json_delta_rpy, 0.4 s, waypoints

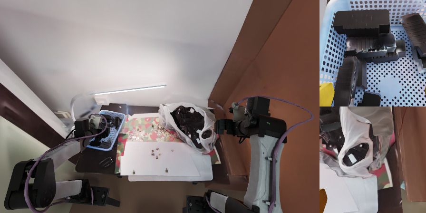R 277 -360 307, 47 -2 -88, -3 -100 0, 94. L 351 336 87, 75 -3 -66, -8 -100 -4, 85. Camera -58 -58 851, 63 4 -78, 8 -100 2

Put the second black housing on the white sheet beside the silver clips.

{"right": {"position": {"x": 0.0, "y": 0.1, "z": 0.0}}, "left": {"position": {"x": 14.9, "y": -2.1, "z": 16.9}, "rotation": {"roll": -0.1, "pitch": -5.1, "yaw": -2.3}, "grip": 0.89}}
